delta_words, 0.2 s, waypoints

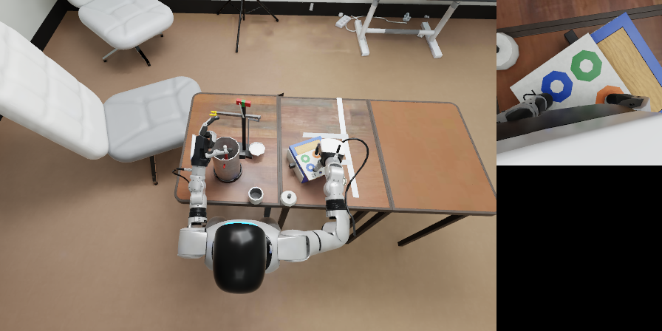R 281 964 560, -33 94 11, 21 -4 98, 64, tips -20 95 174, -20 174 178, -20 111 95, -39 113 88, -57 125 83. L -87 789 566, 88 -43 19, -38 -41 83, 104, tips 4 71 174, 4 198 174, 13 112 98, 34 115 95, 53 125 92. Camera 1067, 0 87 49, 100 0 0

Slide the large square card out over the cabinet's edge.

R right 2 down 4 near 4 tipnear 1 cw 1 open 9i500499500 L right 0t500500500
